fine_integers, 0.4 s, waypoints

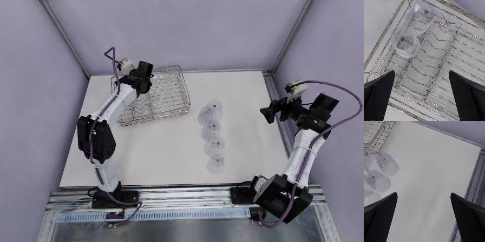R 298 -365 279, 85 41 -34, 43 -90 0, 90. L 475 227 204, 65 49 -58, 62 -78 4, 89. Camera -156 -6 947, 51 1 -86, -3 -100 -2
29824,-36545,27925,-23248,-5325,-16323,8961,47509,22693,20441,-24212,-8724,-12750,8872

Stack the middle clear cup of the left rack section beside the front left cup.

29820,-36535,27918,-23247,-5336,-16324,8980,50589,29748,16204,-22034,-11257,-11468,8978
